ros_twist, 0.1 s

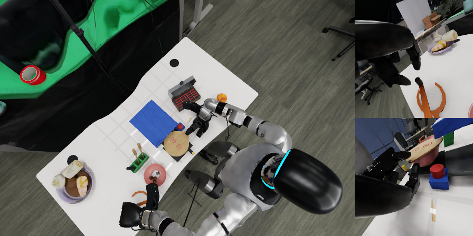R 287 -3 82, 13 99 3, 3 2 -100, 21, tips -8 72 127, 1 103 125, -44 51 62. L 272 413 126, -3 17 -98, -97 -23 -1, 33, tips -15 -65 127, -14 -108 125, -52 -48 59. Camera 248 129 950, 15 -19 -97, -80 -61 0

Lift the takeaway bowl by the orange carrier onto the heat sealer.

right_twist: {linear: {x: 0.000, y: 0.000, z: 0.000}, angular: {x: 0.00, y: 0.00, z: 0.00}}
right_gripper: {position: 0.028}
right_thumb: {thumb_x: 0.000, thumb_y: 0.000, thumb_z: 0.000}
right_index: {index_x: 0.000, index_y: 0.000, index_z: 0.000}
right_middle: {middle_x: 0.000, middle_y: 0.000, middle_z: 0.000}
left_twist: {linear: {x: 0.000, y: 0.000, z: 0.000}, angular: {x: 0.00, y: 0.00, z: 0.00}}
left_gripper: {position: 0.039}
left_thumb: {thumb_x: 0.000, thumb_y: 0.000, thumb_z: 0.000}
left_index: {index_x: 0.000, index_y: 0.000, index_z: 0.000}
left_middle: {middle_x: 0.000, middle_y: 0.000, middle_z: 0.000}
